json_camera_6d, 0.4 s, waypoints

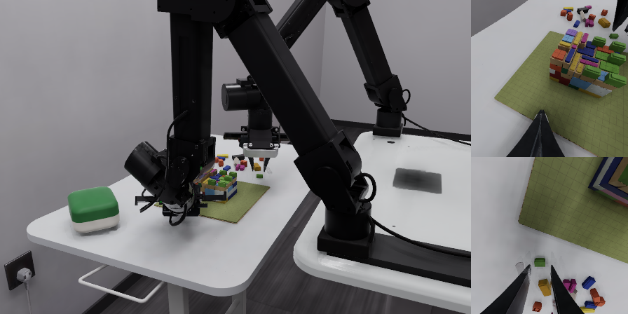R 56 22 1046, -1 94 35, -100 -2 2, 25. L -104 100 883, 0 25 97, 100 -2 0, 0. Camera 409, 0 -94 -34
{"right": {"position": [0.056, 0.022, 1.046], "rotation": [-0.027, 0.350, -0.936, -1.000, -0.020, 0.021], "gripper": 0.025}, "left": {"position": [-0.104, 0.100, 0.883], "rotation": [-0.017, -0.967, 0.253, 1.000, -0.016, 0.005], "gripper": 0.000}}

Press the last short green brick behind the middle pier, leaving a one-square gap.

{"right": {"position": [0.059, 0.036, 1.050], "rotation": [-0.031, 0.696, -0.717, -0.999, -0.010, 0.033], "gripper": 0.025}, "left": {"position": [-0.104, 0.100, 0.883], "rotation": [-0.016, -0.967, 0.254, 1.000, -0.016, 0.005], "gripper": 0.000}}
